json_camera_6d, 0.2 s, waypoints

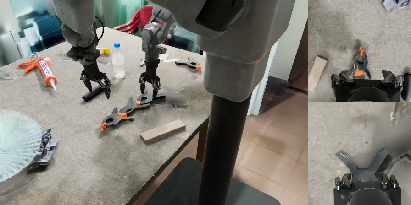R -29 -28 1347, -11 88 46, 78 37 -51, 67. L -213 -31 1099, 10 72 69, -84 -31 44, 89. Camera 772, 0 -82 -58
{"right": {"position": [-0.029, -0.028, 1.347], "rotation": [0.620, -0.302, 0.724, 0.777, 0.367, -0.512], "gripper": 0.067}, "left": {"position": [-0.213, -0.031, 1.099], "rotation": [-0.534, 0.621, -0.573, -0.840, -0.312, 0.445], "gripper": 0.089}}

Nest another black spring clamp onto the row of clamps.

{"right": {"position": [-0.030, -0.028, 1.348], "rotation": [0.632, -0.298, 0.715, 0.767, 0.373, -0.522], "gripper": 0.086}, "left": {"position": [-0.213, -0.031, 1.099], "rotation": [-0.537, 0.621, -0.571, -0.838, -0.317, 0.443], "gripper": 0.089}}
